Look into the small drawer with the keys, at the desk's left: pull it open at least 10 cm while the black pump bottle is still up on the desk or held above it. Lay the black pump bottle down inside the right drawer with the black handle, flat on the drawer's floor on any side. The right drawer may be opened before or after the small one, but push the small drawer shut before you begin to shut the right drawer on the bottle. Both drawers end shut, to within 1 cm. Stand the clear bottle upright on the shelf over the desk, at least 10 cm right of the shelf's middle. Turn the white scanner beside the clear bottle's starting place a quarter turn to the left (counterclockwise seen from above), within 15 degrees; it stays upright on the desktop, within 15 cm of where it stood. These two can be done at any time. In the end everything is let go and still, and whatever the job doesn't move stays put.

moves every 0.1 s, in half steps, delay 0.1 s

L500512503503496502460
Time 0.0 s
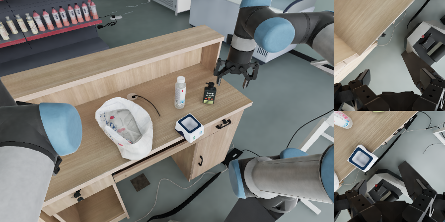C546 R562623401499600499598500482085 L419625317499600497598501478085

L502524504508490506460
L503534507510486507460
L502524504508490506460
L502526504505492506474
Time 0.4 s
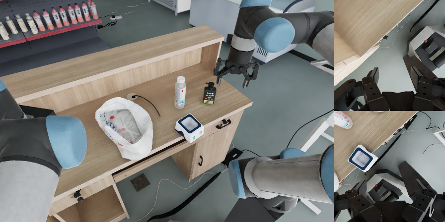C546 R562623401499600499598500482085 L420629318496600502599505484050

L503528502507490507485
L505536503509488509494
L504536505510486507500
L504536505510488507500
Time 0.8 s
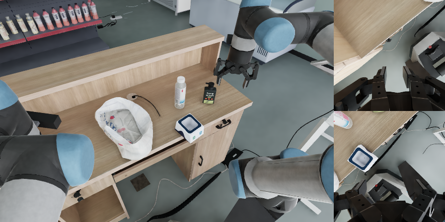C546 R562623401499600499598500482085 L420633319491599507599509491030

L502524501507490505500
L502524501505492506500
L502526504505490506500
L504536505509488509500
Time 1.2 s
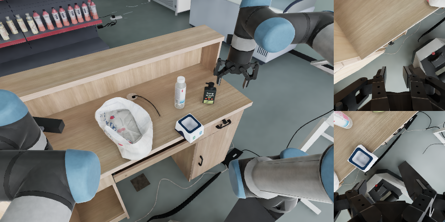C546 R562623401499600499598500482085 L421637320488599510599513497030

L504536505510486507500
L503536502509488509500
L502524501505492506500
L502524501505492506500
